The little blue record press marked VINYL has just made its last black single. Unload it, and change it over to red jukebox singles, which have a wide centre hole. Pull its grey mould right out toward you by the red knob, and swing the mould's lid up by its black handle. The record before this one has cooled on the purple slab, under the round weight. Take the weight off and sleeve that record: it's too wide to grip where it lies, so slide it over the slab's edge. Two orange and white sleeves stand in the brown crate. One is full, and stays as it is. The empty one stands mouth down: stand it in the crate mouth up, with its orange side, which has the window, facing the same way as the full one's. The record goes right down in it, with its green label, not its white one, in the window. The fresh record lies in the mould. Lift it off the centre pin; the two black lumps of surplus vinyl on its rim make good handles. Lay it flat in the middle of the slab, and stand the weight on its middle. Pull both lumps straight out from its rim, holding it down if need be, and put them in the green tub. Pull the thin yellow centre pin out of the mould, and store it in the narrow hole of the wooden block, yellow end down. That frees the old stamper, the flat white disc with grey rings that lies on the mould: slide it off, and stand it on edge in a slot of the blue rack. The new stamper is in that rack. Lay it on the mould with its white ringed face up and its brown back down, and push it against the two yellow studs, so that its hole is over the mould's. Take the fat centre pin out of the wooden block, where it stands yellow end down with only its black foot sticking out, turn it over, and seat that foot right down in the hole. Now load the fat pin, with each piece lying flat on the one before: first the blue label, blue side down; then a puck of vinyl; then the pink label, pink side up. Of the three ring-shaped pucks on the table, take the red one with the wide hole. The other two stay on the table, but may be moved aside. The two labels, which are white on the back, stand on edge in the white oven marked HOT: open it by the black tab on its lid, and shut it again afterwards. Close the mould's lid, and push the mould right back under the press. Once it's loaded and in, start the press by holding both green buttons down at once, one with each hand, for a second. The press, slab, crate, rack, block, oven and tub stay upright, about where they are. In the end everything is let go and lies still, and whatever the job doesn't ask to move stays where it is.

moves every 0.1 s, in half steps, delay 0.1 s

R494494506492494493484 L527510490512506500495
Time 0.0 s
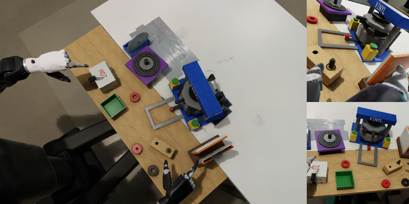C574 R521705251508530595593464504102e451710168 L422691333554584491582450528091e328705325

R485484517488486486484 L555518479523514500495
R485482517488486486494 L558516474522518499500
R486474520486486480496 L560512473523518497495
R482472522483482478500e522490506 L567516475527518498495e565528497
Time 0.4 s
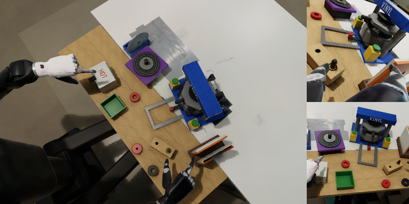C574 R520704253505537593590458512086e453708168 L431695331553585501584448514085e335708326

R483474520485482482500e516494512 L559514472520516498500e560524494
R485472521488484481500 L560512473520516498496
R481474524486484480500 L568516473527518498495
R482478522487484483500 L559514475522518499500
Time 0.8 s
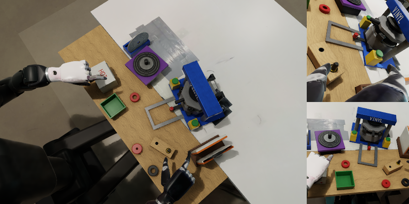C574 R516701256500547588582450527083e457706168 L442699327553584510585447496078e344712326

R484476519485484482492 L560514473520518498496
R483476520483484478492e521492515 L567514475527518498500
R484476519486486480500e513500522 L558514474522516499500
R484476523489484484496 L559512472522516499495
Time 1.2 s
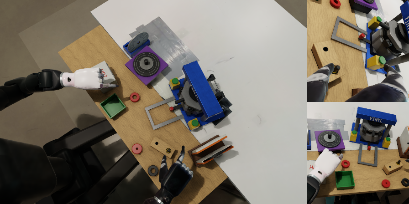C574 R514698259499557582573444540074e461704169 L453703322555582517583449480074e353713327

R480480525487482483500 L565516474527518498495e549482532
R482480522487484483500 L558514474522516499500e542476539
R484482519485486482500e520490517 L557514478525516501496
R483486520483484478500e521490520 L565516481529516499495
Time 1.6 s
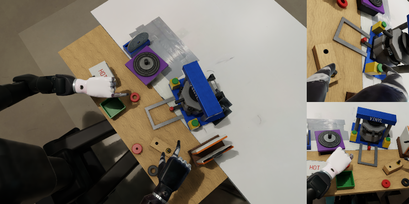C574 R511696262497565576563442552070e465702171 L464707319557578525581453464066e362711330

R483484520490484482500 L556514477523516500500
R482484522489484484491 L557514471523518500496e555474528
R482488522484482481491 L566514472529518499500e563466535
R484486519485484482500 L556510480526516499500
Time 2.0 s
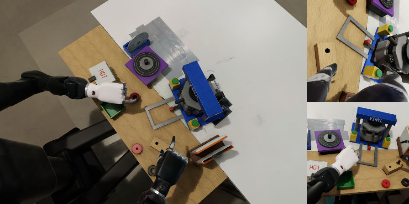C574 R508695266497572569551441563061e468700173 L475712313560573532576461448060e371708333

R487484518486486480496 L559510484524514498495
R483486520485484479500e526480518 L566514479529516499495
R484486519487484483500 L556516473522516502500e562470514
R483484520487484483500 L560512470523518500496e565464516
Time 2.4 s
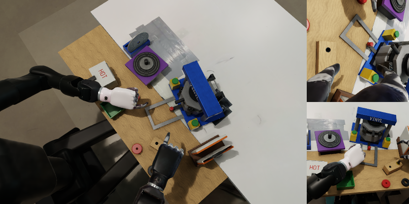C574 R506693269500578562538443572057e473696176 L485715311563568538571470436054e382704336

R483486520483484478500 L568512476529518499495
R484486519485486482500 L559510484524514498500
R484484519485484482491 L559508472523516500496
R483486520485482479491 L566516472528518500500e572464492
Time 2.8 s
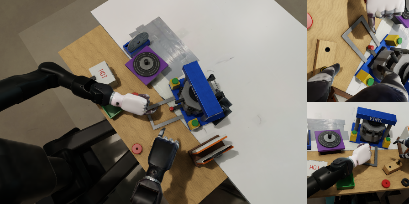C574 R503693272503584554526448581051e477692179 L496719309567560543564481425047e393698336

R485486517488486481500 L558512474523514500500e565464492
R487484518486486480500 L559508475524514498495
R483488520483484478500 L567510475529518499495
R484486519487484483500 L558510474524516498500
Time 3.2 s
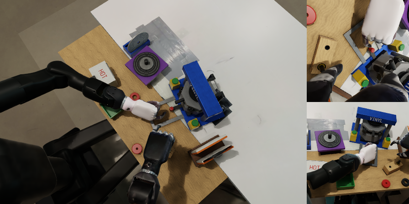C574 R500692275509589545512455588047e481688182 L507723305572553545556496417039e403694334

R483486520486482480491 L534498483513508498500
R479490523481480477491 L512494491
R477492526479478473495 L505496496
R477490531480478472500e537440536 Le508488507
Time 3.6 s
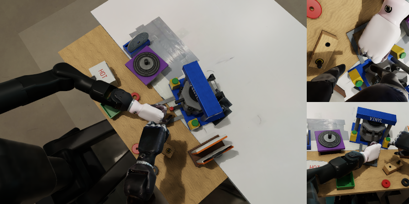C574 R497692278516592535496465594038e486682188 L511724303573550546553500415039e409691331

R476492532479478473500e537434536 Le508486507
R481490528480478472500 L503496499
R487486525481480473500 L502496501
R484492523483482478500e524440533
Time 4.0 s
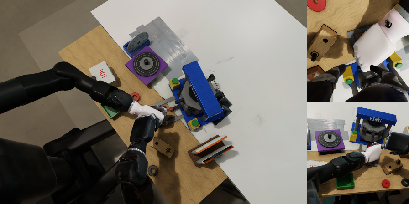C574 R493692283527593524478481596037e491673194 L511723301574550545551500414039e410690331

R485494521488486481500e523438528
R493488515493490484500
R496486511492490486500
R493494512489490487500
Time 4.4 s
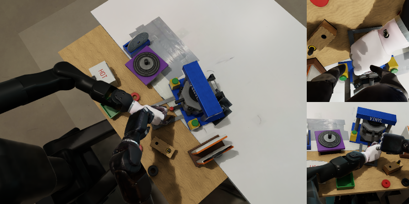C574 R490692286534592520470491595037e494665199 L511723301574550545552500414039e410690331

R490498513489488487500e512452523
R487500513491488488500e513448522
R495492509496494491500
R502488504
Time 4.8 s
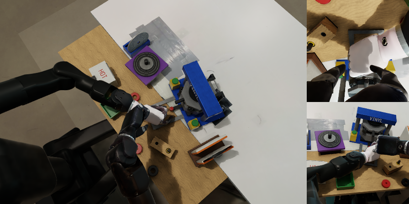C574 R488693288539591516464498593037e495660203 L511723301574550545552500415039e410690331

R500494500
hold
hold
hold
L507506509
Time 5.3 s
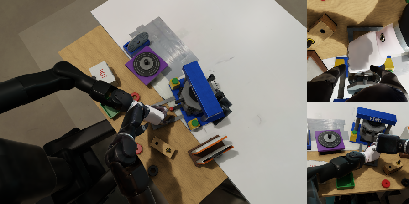C574 R488692288539590517464499593037e495659203 L511723301574550545552500415039e410690331

L511510516
L522516518
L528518515
L522512506
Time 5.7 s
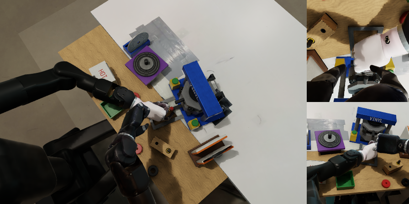C574 R489692288540590516464499593037e495659203 L514726307573550546553500415039e411689331

L514506499
L508502495
L504500493
L502498492500502500464
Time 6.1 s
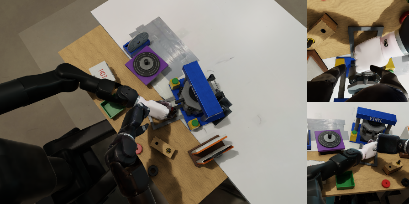C574 R489692288540590516464499593037e495659203 L516727308573550547553501415039e413689329

L502498492500502500464
L501500494500502500490
L500500496500500500489
L501500498500500500489
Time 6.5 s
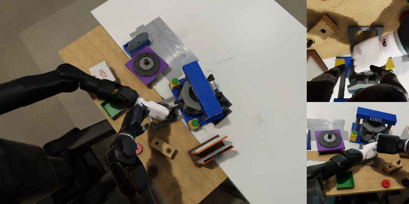C574 R489692288540590516464499593037e495659203 L516727307574550546552500415017e412690329

L473500486
L445500474
L446500470
L441500470
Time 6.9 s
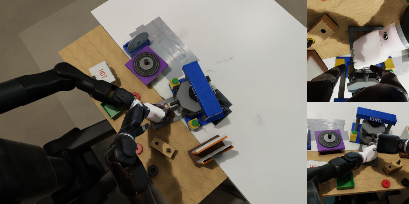C574 R489692288540590516464499593037e495659203 L509727304573550546553501415017e408691332

L433502472
L443498471
L440500471
L435502473
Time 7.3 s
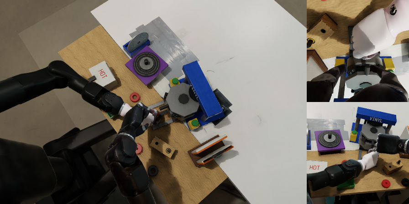C574 R489692288540590516464499593037e495659203 L499727300573550547554501416017e400695335

L443498471
L452500476
L457500479
L460498478
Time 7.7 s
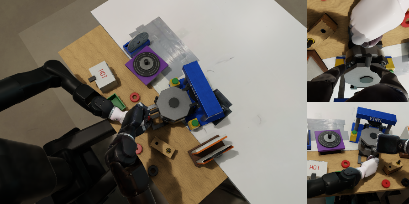C574 R489692288540590516464499593037e495659203 L489727296573550546553500415017e395697337

L466498482
L473498484
L478498487
L486498489
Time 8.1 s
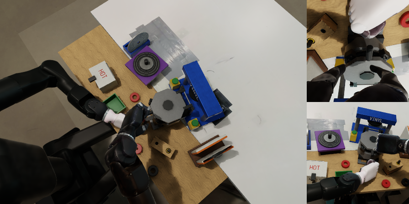C574 R489692288540590516464499593037e495659203 L485727294573550546553500415017e391698337

L487498490
L485498491
L483496490
L481496489
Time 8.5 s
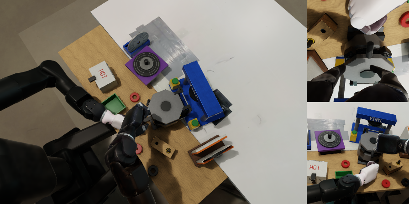C574 R489692288540590516464499593037e495659203 L482727293573550546553500415017e390699337

L487496490
L492496490
L493496491
L492496493
L493496491
L493496491
L492496490
L492496490
R491518511 L493496491
R483536525 L493496491
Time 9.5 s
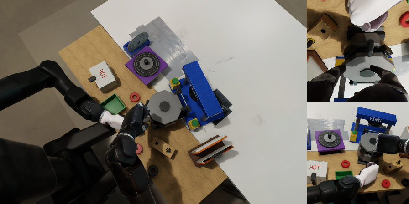C574 R489692289540590517464499593037e495660204 L482727293573550546553500415017e390699337

R477550531 L492496490
R474554531497498501500e488524532 L492496490
R487552522e492518521 L493496491
R501544517 L493496491
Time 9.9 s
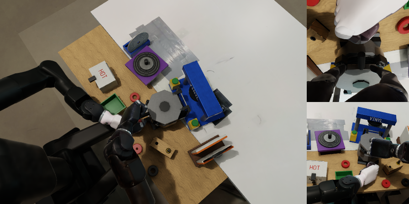C574 R485702293540590515463501593037e494663208 L482727293573550546553500415017e390699337

R508528510 L491496492
R505520503 L492496490
R499510502 L493496491
R499504502 L493496491
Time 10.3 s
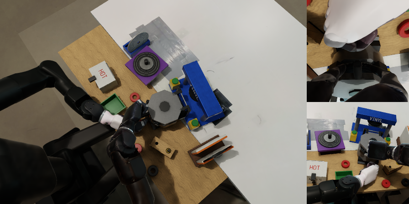C574 R487705294540590516464500593037e493665209 L482727293573550546553500415017e390699337

R499504502500498500466 L492496490
R499502502500498500466 L492496490
R499502502500500500493 L493496491
R499502502500500500492 L492496490
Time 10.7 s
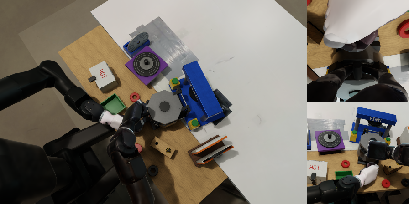C574 R487705294540590516464500593013e493665209 L482727293573550546553500415017e390699337

R499502502500500500492 L493496491
R503472502503500495492 L493496491
R507442504504500489492 L492496490
R505448503503498490492 L492496490
R514436508506498490492 L493496491
R519424511508498486492 L493496491
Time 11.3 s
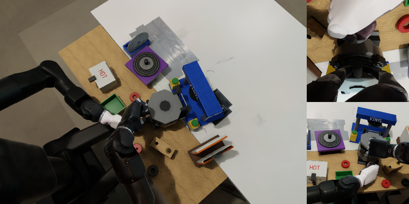C574 R487700294543589516464501593013e494661209 L482727293573550546553500415017e390699337

R519432511508500486492 L493496491
R526428515509500485492 L492496490
R535418519510500483492e510440503 L492496490
R532426517511502486492e508444502 L493496491e501494505
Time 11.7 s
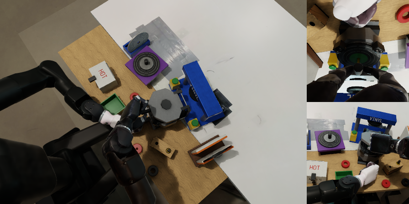C574 R489691295548586518462502592014e495655210 L482727293573550546553500415017e390699338

R540422522512502484491 L493496491e501494505
R549418527513502482491 L493496491
R546430525512502484491 L492496493
R554428527514504485491 L492496490
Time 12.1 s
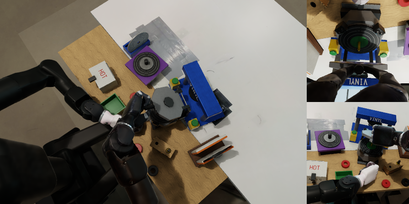C574 R494681297554582521461502592014e496647210 L482727294573549547554501416017e390698338

R562430528512504484491 L493496489
R554442523511504486491e501454503 L491496488
R556448524509504485491e501454503 L491496483
R561448527508502484491 L491496483
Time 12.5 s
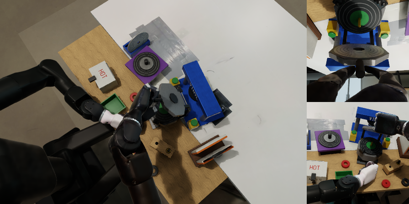C574 R502672301560577524462501592014e497641210 L482727294573549548555501416017e390698338

R551458524508504486491 L491496483
R547470523507502488490 L491496483
R558470528505500487490e496470511 L491496483
R544476524505500491490e497466510 L491496483
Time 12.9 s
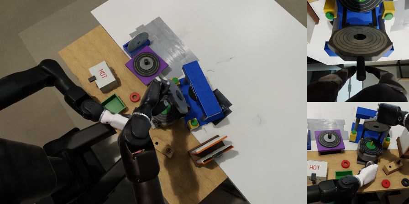C574 R514665305566570526464500593015e496636211 L482727294573549548555502416017e390698338

R541480525504498489490 L491496483
R553482529505498487490 L493496484
R541488525503500490490 L493496484
R540494526503500490490 L493496484
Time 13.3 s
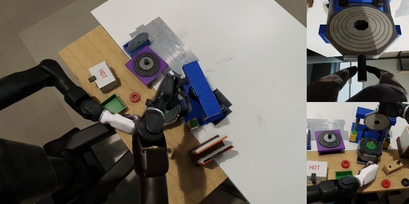C574 R524663308571565527464499593015e496633213 L481727294573549548554502416017e390698338

R551496531505498487491e494490526 L496498488
R542500527505498491491e493488524 L496498491
R523500521501498494492 L498498492
R516500519501498494492 L496498491
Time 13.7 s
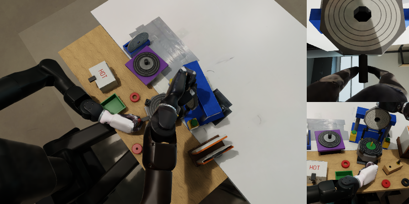C574 R533663311575560529465499594012e495632216 L481727294573549548554501416017e389698338

R516500519501498494493 L495498490
R507500516 L493498489
R497500512 L492498490
R492500509501496498528 L493498489
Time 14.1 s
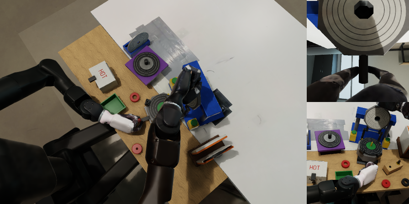C574 R536663312576558528465500594012e494633218 L481727294573549548554501416017e389698338

R492500509503496499528 L493498489
R493500508502498501516e498492503 L493498489
R498500503500500500505e498490503 L493498489
L494498487
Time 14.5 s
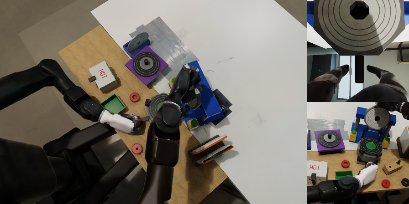C574 R535663314576558530464500593027e494632218 L481727294573549548554501416017e389698338

R499494502 L494498487
L493498489
R482486491 L493498489497502501525
R469474486 L493498489497502501525
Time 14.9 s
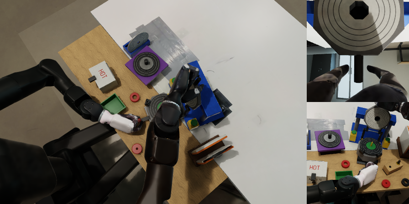C574 R533663314576558530463500593027e494631218 L481727294573549548554501416017e389698338

R465470484 L493498489497502501516
R485476486 L498504503500498500505
R498488492 L493498500
R505496496 L486492496
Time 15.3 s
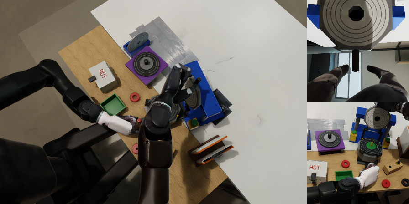C574 R528659312576558531462500593027e494629216 L480726291574550545552500415031e389698338

R505500496 L484488492
R502498497 L485490493
L488494497
R504500498 L489494498
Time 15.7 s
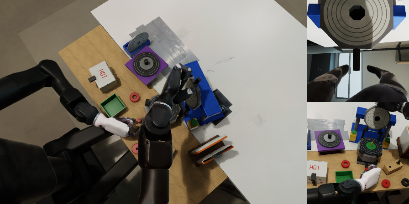C574 R529659312576558530463500593028e494628216 L477724289574550544552498415031e388699338

Re498488499 L489494498
Re498488499 L488492500
L492496502e502490508
R499496502 L497500505e505490508
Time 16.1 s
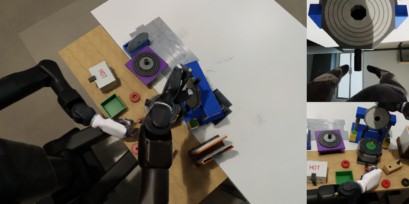C574 R529659312576558530464500593028e494627216 L474723287574551544552499415031e388699338

L501498505
L503496507
L503496507
L503498507
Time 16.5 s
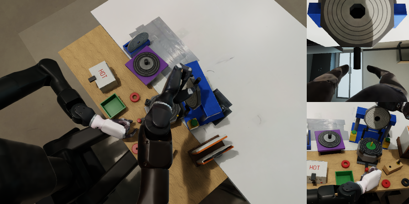C574 R529658312576557530463499593028e494627216 L474723287574550545552499415031e388698339

L501498505
hold
hold
hold
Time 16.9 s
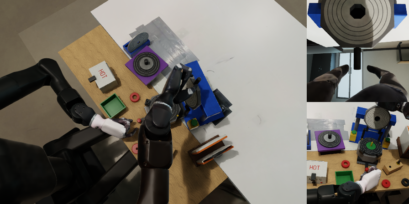C574 R529658312576558530463499593028e494627214 L474723288574550545553499415031e388698339

hold
R491500472501498503500
R481500442
R484498421500498504500
R500500442
R512504442501502503500
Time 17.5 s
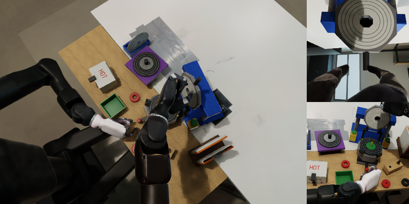C574 R525658302574559533460499592028e496626205 L474723288574550545553499415031e388698339

R508514432500500504500
R508520424500498504500
R527530428500500504500
R542542434497500505500
